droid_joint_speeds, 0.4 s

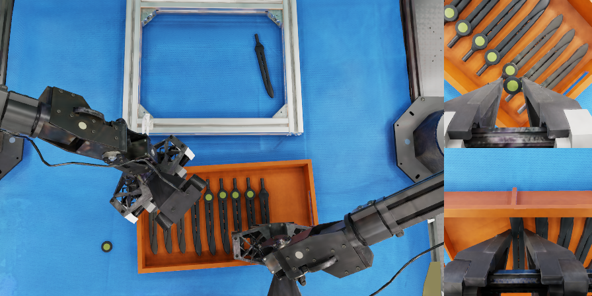R joints 29 23 13 -5 57 -61, -180 -108 17, 11 -1 -99, -7 100 -2, 12. L joints -9 7 32 -25 32 50, -106 77 62, -28 -31 -91, -76 65 1, 20. Camera -162 16 787, 19 -4 -98, 1 -100 4

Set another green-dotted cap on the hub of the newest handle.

[0.00, 0.00, 0.00, 0.00, 0.00, 0.00, 0.93, 0.09, 0.39, -0.59, 0.07, 0.21, -0.02, 0.80]
